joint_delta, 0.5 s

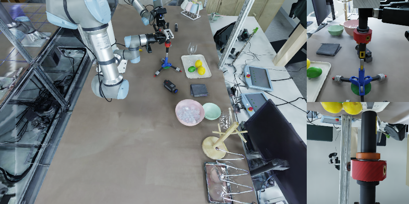R joints 12 -57 94 -12 27 198, 489 -59 324, 96 29 -2, -29 96 -3, 27. L joints -39 -110 -98 -164 -116 -15, 447 111 236, 20 -80 -57, -97 -24 0, 50. Camera 439 -1150 1009, -3 58 -82, 100 6 0

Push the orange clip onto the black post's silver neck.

R499502489500495515473 L500500500499500500501
